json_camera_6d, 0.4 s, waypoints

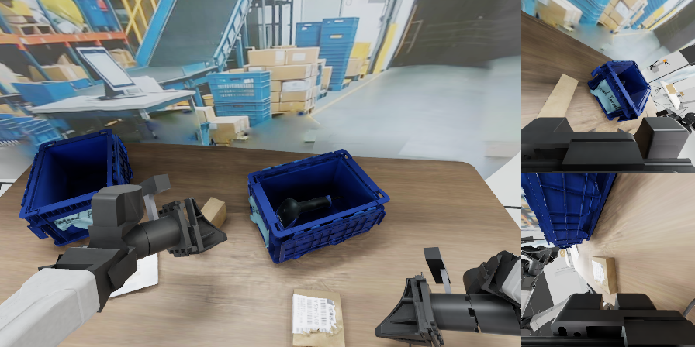R 224 294 458, -79 25 55, 54 71 45, 0. L -93 137 519, 64 -11 76, 72 -25 -65, 41. Camera 607, -1 -70 -71
{"right": {"position": [0.224, 0.294, 0.458], "rotation": [0.280, -0.660, 0.697, 0.540, 0.709, 0.454], "gripper": 0.000}, "left": {"position": [-0.093, 0.137, 0.519], "rotation": [-0.262, -0.962, 0.078, 0.721, -0.248, -0.647], "gripper": 0.041}}

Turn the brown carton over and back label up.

{"right": {"position": [0.217, 0.299, 0.477], "rotation": [0.196, -0.691, 0.696, 0.570, 0.658, 0.492], "gripper": 0.000}, "left": {"position": [-0.058, 0.185, 0.505], "rotation": [-0.289, -0.957, 0.026, 0.799, -0.257, -0.543], "gripper": 0.020}}
